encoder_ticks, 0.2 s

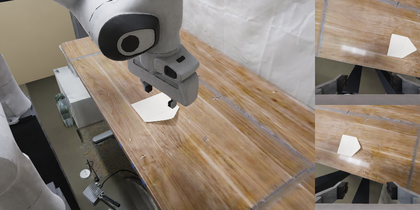R joints 5 -24 -5 -157 3 136 28, 381 -241 260, 5 7 -100, 26 -96 -5, 70. L joints -4 -19 -4 -152 -8 129 30, 382 185 253, -8 -7 -99, 22 -97 5, 78. Camera 127 -639 648, 39 63 -67, 85 -53 0
2099,1770,1995,256,2077,3597,2367,70,2006,1833,1999,321,1958,3512,2391,78

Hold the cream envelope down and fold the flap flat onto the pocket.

2124,1811,1972,265,2104,3641,2292,61,2000,1881,1990,346,1921,3529,2340,78
